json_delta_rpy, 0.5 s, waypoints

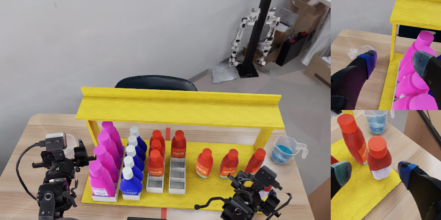R 271 -303 201, 65 -58 -50, -67 -74 0, 60. L 322 280 312, 93 18 -31, 19 -98 1, 47. Camera -79 -25 940, 65 4 -76, 5 -100 0

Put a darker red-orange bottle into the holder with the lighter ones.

{"right": {"position": {"x": 39.1, "y": -36.9, "z": -31.3}, "rotation": {"roll": -0.3, "pitch": -0.2, "yaw": -0.1}, "grip": 0.67}, "left": {"rotation": {"roll": 0.0, "pitch": 0.0, "yaw": -0.1}, "grip": 0.53}}
